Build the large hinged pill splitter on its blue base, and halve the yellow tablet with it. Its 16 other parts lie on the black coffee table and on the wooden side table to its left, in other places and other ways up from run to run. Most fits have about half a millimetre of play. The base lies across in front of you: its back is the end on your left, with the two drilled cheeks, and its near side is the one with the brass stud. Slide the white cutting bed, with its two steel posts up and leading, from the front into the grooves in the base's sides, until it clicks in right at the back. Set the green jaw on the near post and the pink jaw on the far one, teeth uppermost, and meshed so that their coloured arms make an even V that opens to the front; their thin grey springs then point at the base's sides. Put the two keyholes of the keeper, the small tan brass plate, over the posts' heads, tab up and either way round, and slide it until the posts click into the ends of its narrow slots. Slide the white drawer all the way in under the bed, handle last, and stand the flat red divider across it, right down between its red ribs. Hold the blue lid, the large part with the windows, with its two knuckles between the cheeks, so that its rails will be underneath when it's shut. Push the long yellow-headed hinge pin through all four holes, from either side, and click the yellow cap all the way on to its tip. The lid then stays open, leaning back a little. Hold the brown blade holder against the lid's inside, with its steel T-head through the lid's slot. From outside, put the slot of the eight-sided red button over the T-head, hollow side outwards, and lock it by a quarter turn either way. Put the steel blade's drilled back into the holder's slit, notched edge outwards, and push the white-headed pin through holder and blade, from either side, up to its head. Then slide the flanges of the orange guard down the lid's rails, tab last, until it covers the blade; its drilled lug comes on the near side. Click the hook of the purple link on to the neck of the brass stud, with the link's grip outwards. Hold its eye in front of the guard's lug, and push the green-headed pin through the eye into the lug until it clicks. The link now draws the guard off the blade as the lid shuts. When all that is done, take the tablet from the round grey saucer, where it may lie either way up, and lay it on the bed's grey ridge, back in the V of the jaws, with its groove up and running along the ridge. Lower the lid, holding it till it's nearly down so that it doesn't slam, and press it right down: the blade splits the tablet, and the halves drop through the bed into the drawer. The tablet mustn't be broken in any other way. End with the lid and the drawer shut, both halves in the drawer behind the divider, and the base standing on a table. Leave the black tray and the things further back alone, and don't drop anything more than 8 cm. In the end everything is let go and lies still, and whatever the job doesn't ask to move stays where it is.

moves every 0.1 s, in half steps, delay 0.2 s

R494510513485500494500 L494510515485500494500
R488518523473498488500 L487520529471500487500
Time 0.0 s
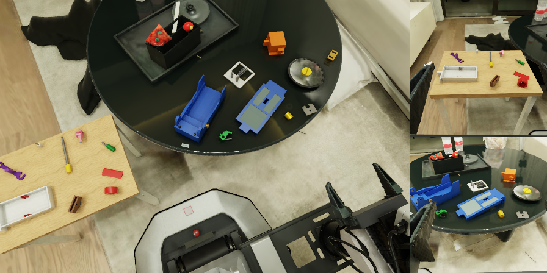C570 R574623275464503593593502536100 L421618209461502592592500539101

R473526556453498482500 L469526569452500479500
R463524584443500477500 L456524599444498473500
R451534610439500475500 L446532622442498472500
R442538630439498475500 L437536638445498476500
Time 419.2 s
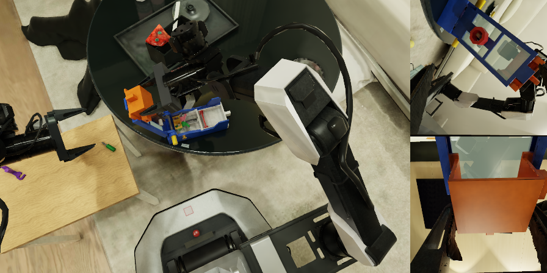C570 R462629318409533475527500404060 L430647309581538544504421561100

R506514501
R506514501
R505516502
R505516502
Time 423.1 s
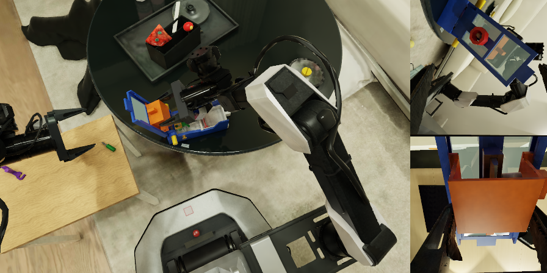C570 R469650320409533474527500404060 L430647309581538544504421561100

R504518500
R504518500
R503514499
R500508500
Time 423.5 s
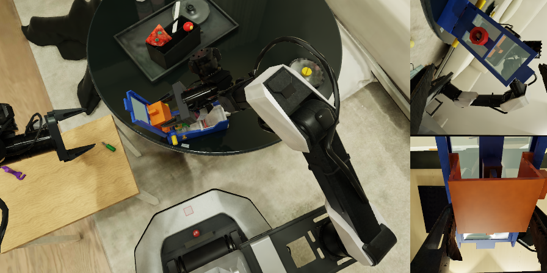C570 R470652321409533474527500404060 L430647309581538544504421561100

R500508500
R500508500
R500508500
R500508500
R500506500
R500506500
R500506500
R500506500
R500506500 L525510507485494494460
R500506500 L549522513473488488460
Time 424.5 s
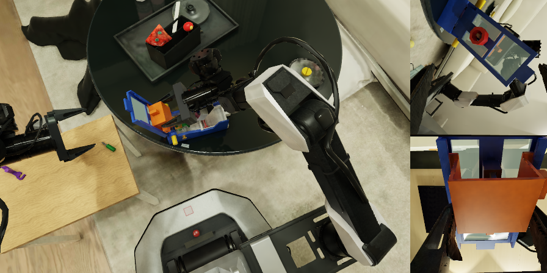C570 R470652321409533474527500404060 L430647309581538544504421561100

R500506500 L585544516453482482466
R500506500 L607558521436474476485
R500506500 L613560522434474475495
R500506500 L612556523438476477500
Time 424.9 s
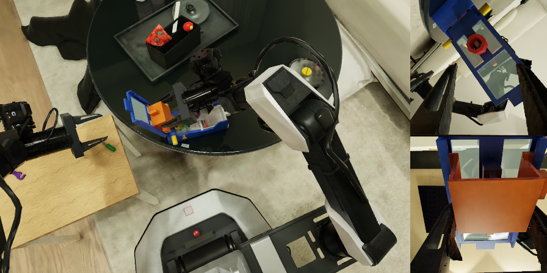C570 R470652321409533474527500404060 L440652312579541545485442580055

R500506500 L583540515462486487500
R500506500 L557516510488496497500
R500506500 L524500506
R500506500 L507496503
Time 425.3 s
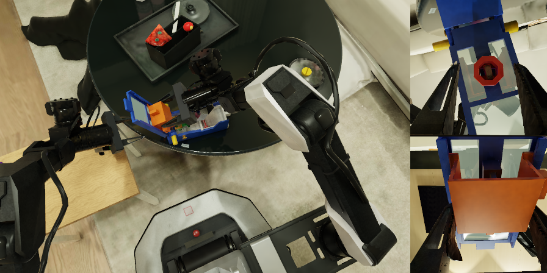C570 R470652321409533474527500404060 L459661316579547541467476591053

R500506500
R500506500
R500506500
R500506500
R500506500
R500506500
R500506500 L507492505
R500506500 L514484508503500499500
R500506500 L520482509
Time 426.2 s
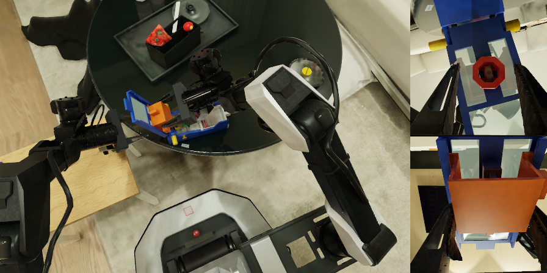C570 R470652321409533474527500404060 L460661317578547541466476591053

R500506500 L523484508503500499500
R500506500 L515490506
R500506500 L507494503
R500506500 L502498501
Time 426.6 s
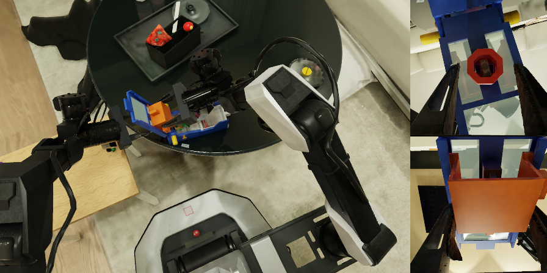C570 R470652321409533474527500404060 L463658318578546542465476591053

R500506500
R500506500
R500506500
R500506500
R500506500
R500506500 L500500500500500500468
R500506500 L500500500500500500468
R500506500 L500500500500500500481
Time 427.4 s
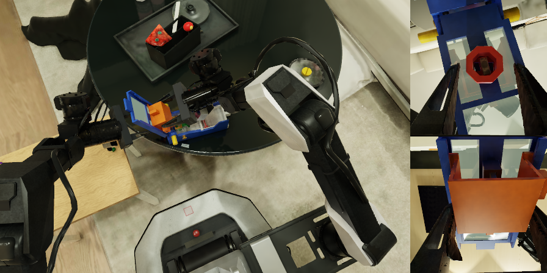C570 R470652321409533474527500404060 L464658318578546542465476591046

R500504500 L500500500500500500488
R500504500 L500500500500500500488
R500504500 L500500500500500500488
R500504500
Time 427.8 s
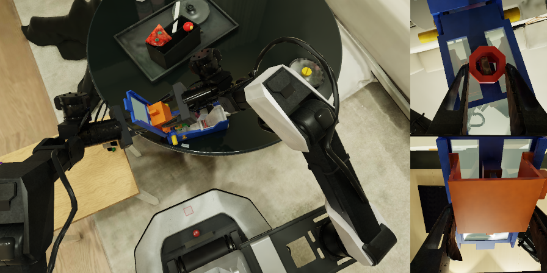C570 R470652321409533474527500404060 L464658318578546542465476591034

R500504500
R500504500
R500504500
R500504500
R500504500
R500504500
R500504500
R500504500 L496504498495502498490
R500504500 L492506499486504496490
R500504500 L493504501483506495490
R500504500 L495500502482508492490
R500504500 L495500502482508492490
R500504500 L495500502481506494490
